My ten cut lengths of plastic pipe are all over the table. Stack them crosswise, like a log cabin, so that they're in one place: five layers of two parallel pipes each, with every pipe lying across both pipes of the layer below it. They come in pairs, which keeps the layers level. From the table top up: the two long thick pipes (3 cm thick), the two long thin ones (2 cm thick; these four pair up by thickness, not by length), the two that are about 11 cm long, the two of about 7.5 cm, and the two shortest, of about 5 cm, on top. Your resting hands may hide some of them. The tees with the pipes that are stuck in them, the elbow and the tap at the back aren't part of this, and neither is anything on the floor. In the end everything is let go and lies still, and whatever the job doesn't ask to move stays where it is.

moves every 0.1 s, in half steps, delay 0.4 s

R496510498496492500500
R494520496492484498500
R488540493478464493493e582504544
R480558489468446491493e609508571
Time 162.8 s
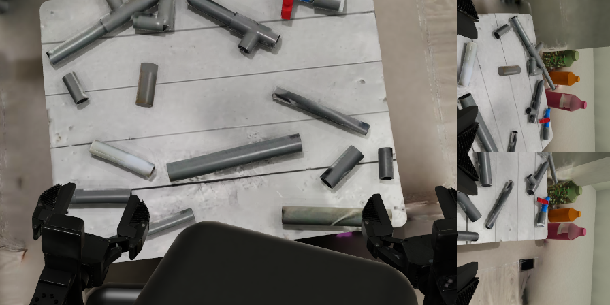C579 R565779291490557581599500512082e581692168 L456778290516558580598498482082e432691170

R476556495467432482488
R472562489465428478490
R474560491469428473488
R472562489471426471492
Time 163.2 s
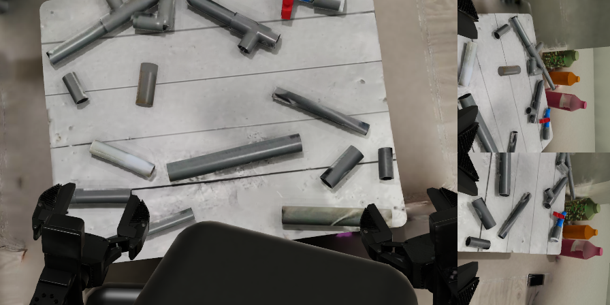C579 R563786289477567570595500531080e591693174 L456778290516558580598498482082e432691170

R469562487475426467489
R474562489480426461492
R473554487486430463489
R476546489492436464492
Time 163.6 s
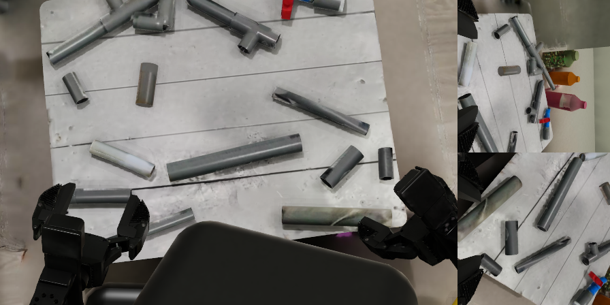C579 R557799285462586534566499575067e608696198 L456778290516558580598498482082e432691170

R483530487493456476494
R488518491497474486500
R502508500500490492500
R498504498
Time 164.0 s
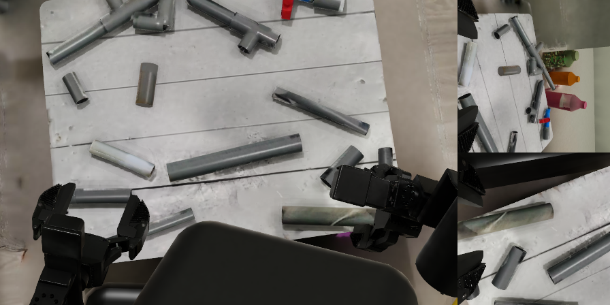C579 R552811283478597506520498598056e608700222 L456778290516558580598498482082e432691170

hold
hold
hold
hold
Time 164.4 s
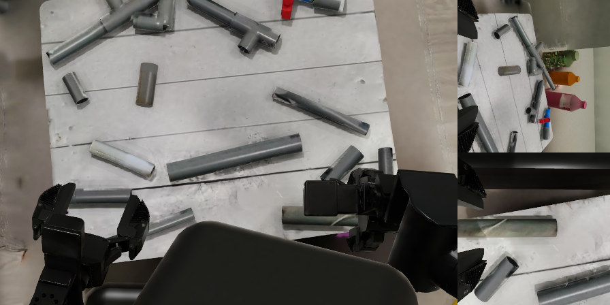C579 R550814282486599501503499600052e604702230 L456778290516558580598498482082e432691170

R500508498
R500518498
R500536498
R502548500
R506546498
R506542500
R504528500
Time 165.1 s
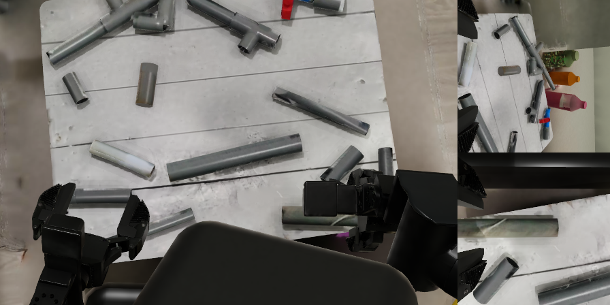C579 R550816282486599501503499600052e603703230 L456778290516558580598498482082e432691170

R504516500
R504506500500498500468
R500500500500498500468
R500500500500500500475
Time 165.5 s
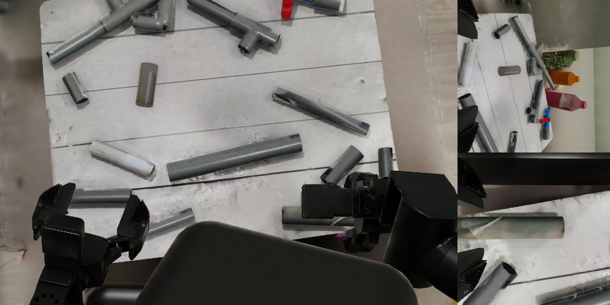C579 R550825282486599501503499600052e599705231 L456778290516558580598498482082e432691170

R502500500500500500490
R502500498500500500491
R502500498500500500491
R488482501500496500490
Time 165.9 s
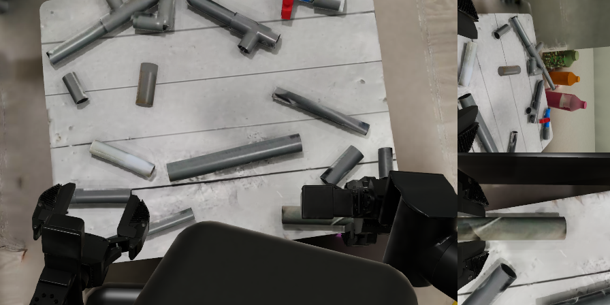C579 R551826282486599501503499600030e598705231 L456778290516558580598498482082e432691170

R474464505500494500490
R429444517500486500490
R397434523500478500490
R369452528502472504490
R373478528502472502490
R411518520500480500490
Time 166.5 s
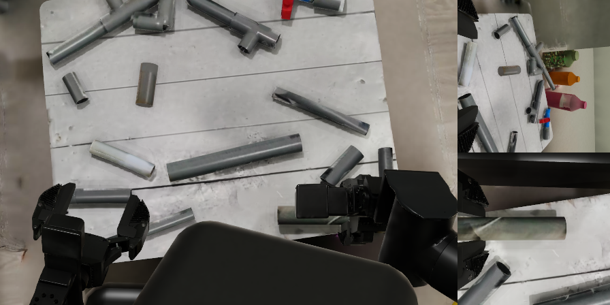C579 R547822282487599500500500600030e597705233 L456778290516558580598498482082e432691170

R443544515502486500490
R486556505500494496490
R498552498
R508536500
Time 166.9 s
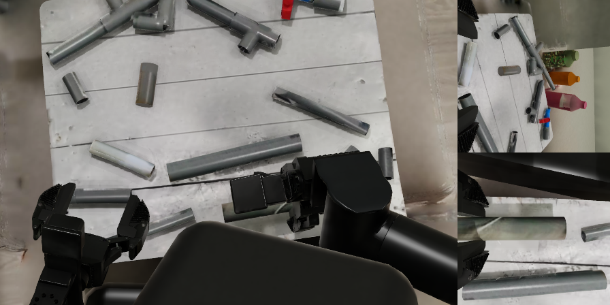C579 R522814287486599498482500598030e586707241 L456778290516558580598498482082e432691170

R508522498
R502508500
hold
hold
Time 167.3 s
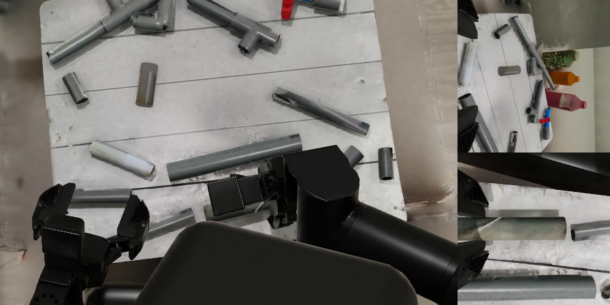C579 R517824288487599498477499597030e576709244 L456778290516558580598498482082e432691170

hold
R498500502500500502514 L500514496494506502500
R498500502500500502513 L500526492490514504500
R502490502500500500510 L501550484478534509489e424506545
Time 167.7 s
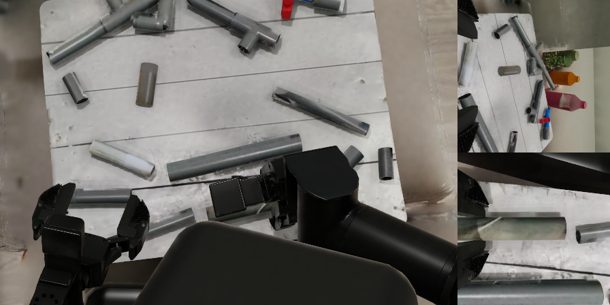C579 R518826288487599497477500597030e575709245 L456778290516558580598498482082e432691170

R504478500500500500505 L501574472463550514489e399510572
R504460502 L497578470459562522481
R502446504500502500500 L501578470459566528485
R515454527502512504500 L497578470462568536481
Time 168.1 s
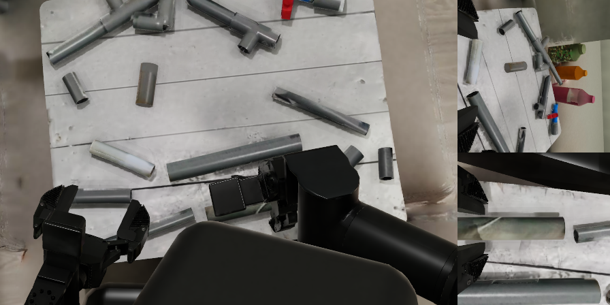C579 R517825288486599497477500597039e576709245 L456783288522563574596498473082e427692173

R528466547504522506500 L501576472466568539487
R557484577506536506500 L501566474472564539483
R564494591506544510500 L501554478480560539488
R580500600508548508500 L503534486489542528490
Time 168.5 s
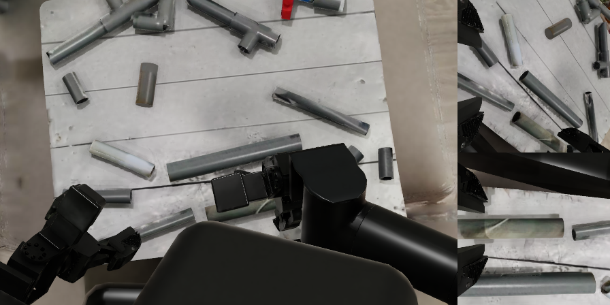C579 R518817289486599497479500598042e581708244 L456800279534586537576498435063e410695192

R584502600508548508500 L504518492493524516495
R574502591508544508500 L502508498498510508500
R568502587508542506500 L504502500
R545500560504528504500
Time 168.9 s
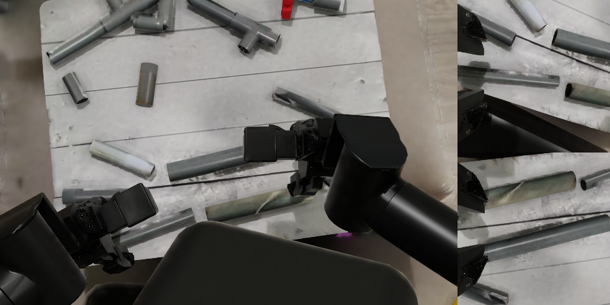C579 R529814305480598506505495600042e584707244 L456813273518598508542500409045e406700215

R528500535502516502500
R511500515502506500500
R504500504
hold
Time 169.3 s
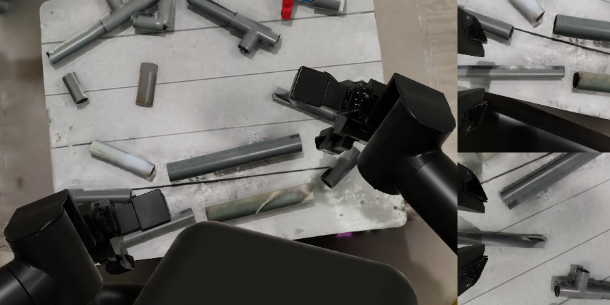C579 R542814323478596517535491593042e584706246 L456815272513599505535500406042e408701220

hold
L500508502
L500518502
L500536500
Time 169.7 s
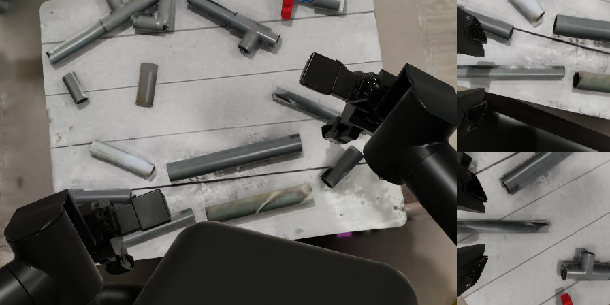C579 R545814326478596519539491592042e583706248 L456815272513599505535500406042e408701220

L502548500500498500500
L500546500
L502540500
L500526500500498500500
L502514500
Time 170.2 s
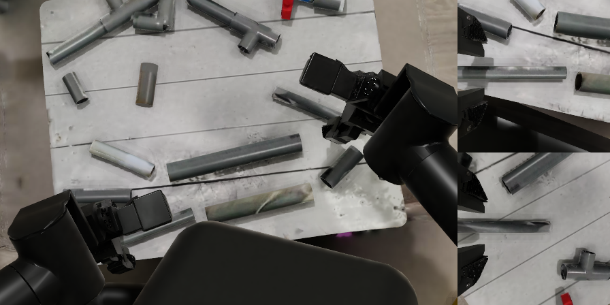C579 R545814326479596519539491592042e583706248 L456820273513599505535500406042e410703221

L500506500500498500468
L500502502500500500468
L500500500500500500476
L500500500498500498490
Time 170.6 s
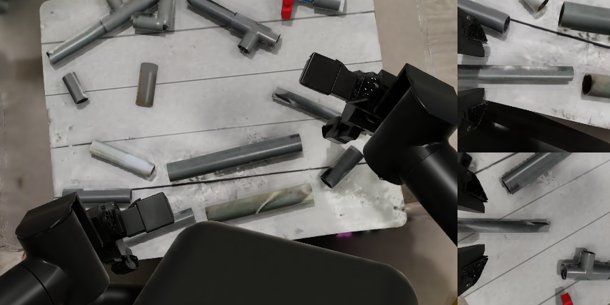C579 R545814326479596519539491592042e583706248 L456827273513599505536500407042e414705221

L500500498498500498491
L498500500500500500491
hold
hold
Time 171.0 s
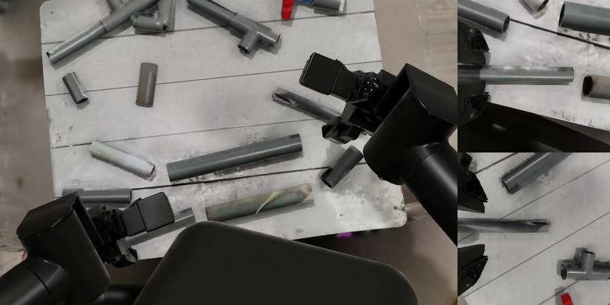C579 R545814326479596519539491592042e583706248 L456827273513599505536500407020e414705222

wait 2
L498488498
L500478498
L510458504500492500490
L516440509500484500490
L543442522500464498490
L563454531500446498490
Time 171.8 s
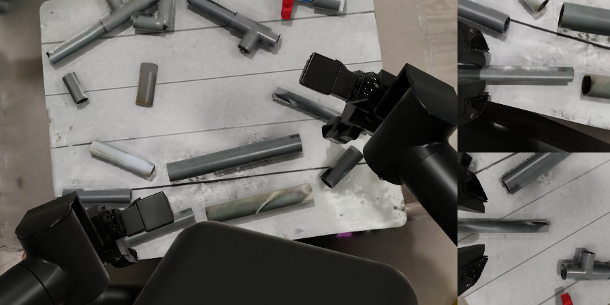C579 R545814326479596519539491592042e583706248 L456826273513599505536500407020e414705221

L588472538500434496490
L590488540500428496490
L590498538498426496490
L587500534498426496490
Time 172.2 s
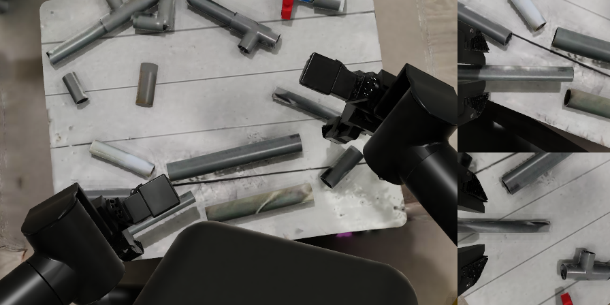C579 R545814326479596519539491592042e583706248 L460816276510599508554501416020e418707219

L586500536498426496490
L586500538498426496490
L586498548498418498490e497500562
L596494548496408498490e503498566
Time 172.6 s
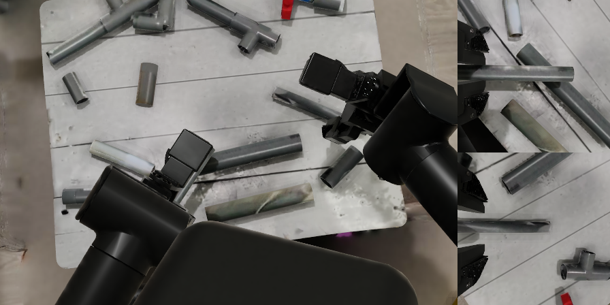C579 R545814326479596519539491592042e583706248 L478813284505599513588502453020e445714216

L575504533492418500490e507496562
L551516514490436502490e509496556
L522528503494474502490
L504530502
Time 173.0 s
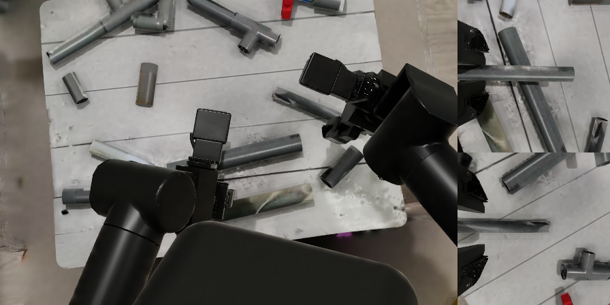C579 R545814326479596519539491592042e583706248 L493813292502598518599499490020e454715222

L500520504
L506510504e483498521
L506502504e481498517
L496502504
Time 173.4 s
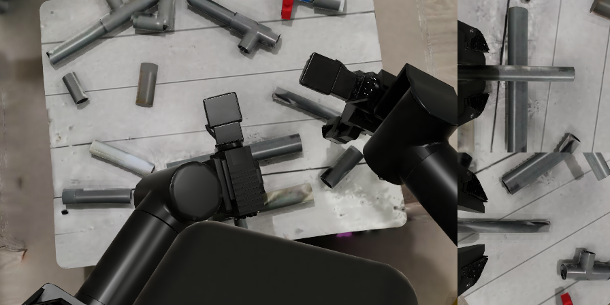C579 R545814326479596519539491592042e583706248 L501817295497599513597500524020e455714231

hold
hold
hold
hold
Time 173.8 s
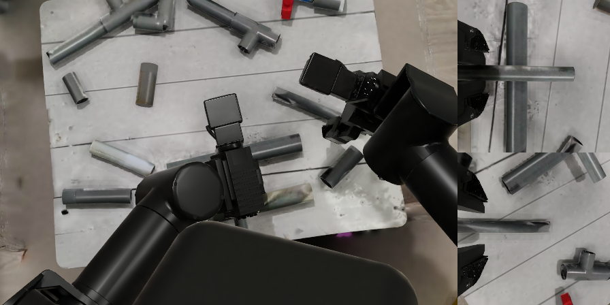C579 R545814326479596519539491592042e583706248 L502819295497599513597500524020e454714234

hold
hold
hold
R500508500 L500500500500498500514
R500518500 L500500500500498500513
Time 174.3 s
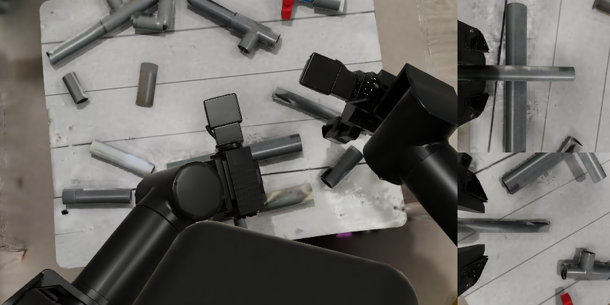C579 R545814326479596519539491592042e583706248 L502819295497599513597500524020e454713234

R500536500 L500488498500500500510
R502548502 L500478498e472500505
R504548500 L498462498e460500506
R508542500 L492450502502506502500
R506526500 L476456501502526500500
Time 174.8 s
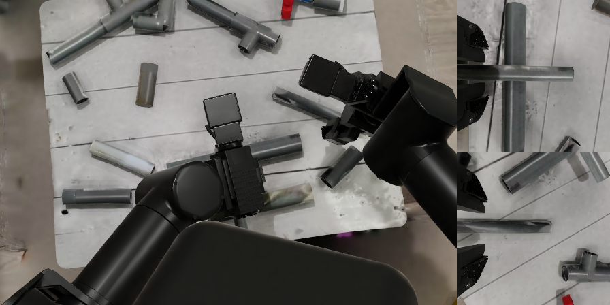C579 R545817327479596519539490592042e582706248 L502818295497599514597500524029e453713234

R504514498 L452472494500542500500
R500506500500500500467 L418488494500562502505
R498502502500500502467 L406494498502578500505
R500500502500500502474e508494510 L392498499502584502506
